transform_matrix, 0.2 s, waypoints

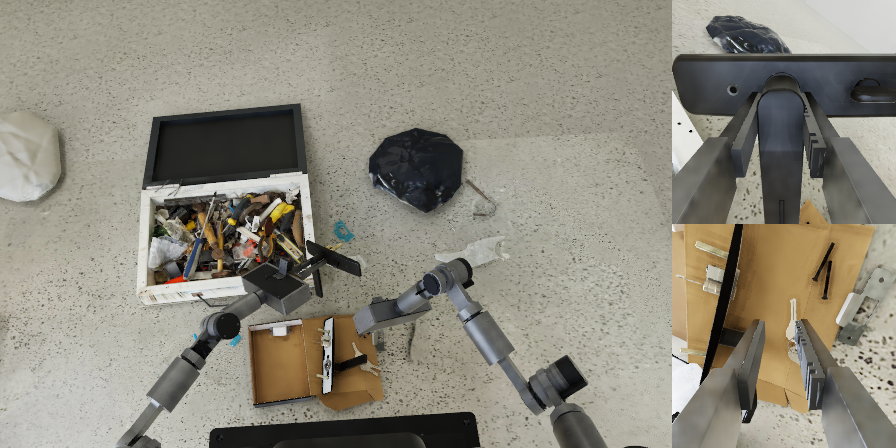R 400 -70 106, -4 42 -91, 28 -87 -41, 18. L 562 38 183, 59 -75 -31, -58 -66 48, 22. Camera 15 8 1428, 46 -1 -89, -5 -100 -1
right matrix: 0.959 0.281 -0.039 0.400 0.271 -0.867 0.418 -0.070 0.084 -0.411 -0.908 0.106; gripper: 0.018
left matrix: 0.557 -0.584 0.590 0.562 0.101 -0.658 -0.746 0.038 0.824 0.475 -0.307 0.183; gripper: 0.022

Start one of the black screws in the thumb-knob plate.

right matrix: 0.962 0.272 0.003 0.411 0.253 -0.898 0.361 -0.081 0.101 -0.346 -0.933 0.098
left matrix: 0.565 -0.581 0.585 0.562 0.103 -0.654 -0.749 0.038 0.818 0.484 -0.310 0.183; gripper: 0.000
